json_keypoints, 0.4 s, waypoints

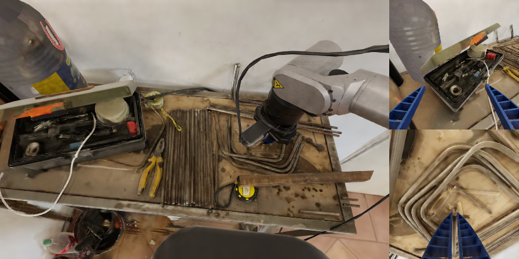R 427 -172 49, 0 -1 -100, 78 63 0, 7. L 238 520 207, 86 -44 -26, -46 -89 -1, 102. Camera 124 11 622, 48 5 -87, 9 -100 0
{"right": {"points": [426.8, -171.5, 169.2, 416.2, -180.8, 49.3, 437.3, -163.8, 49.2]}, "left": {"points": [135.4, 573.6, 238.6, 210.0, 466.2, 206.5, 266.5, 574.5, 207.7]}}

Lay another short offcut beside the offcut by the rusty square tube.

{"right": {"points": [318.4, -258.2, 199.1, 307.3, -263.5, 79.4, 326.8, -259.4, 79.0]}}
